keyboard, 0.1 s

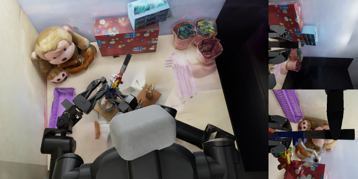R -157 1075 395, -75 26 61, 63 0 78, 18. L -157 944 396, 63 1 78, 78 1 -63, 20. Camera 1266, -2 93 35, 100 2 0

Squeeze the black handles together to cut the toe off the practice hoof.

R> x18 L> x20
